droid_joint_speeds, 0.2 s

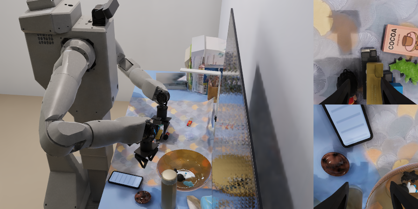R joints -50 -83 83 127 30 10 67, 340 -334 138, 1 0 -100, 51 86 0, 55. L joints 16 35 -51 -111 -32 40 74, 377 7 44, -4 -34 -94, -98 19 -3, 40. Camera 497 -1544 1304, -7 82 -56, 100 9 0

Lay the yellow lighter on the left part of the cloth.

[0.00, 0.00, 0.00, 0.00, 0.00, 0.00, 0.00, 0.38, -0.02, -0.05, -0.02, 0.07, -0.02, -0.04, -0.02, 0.54]
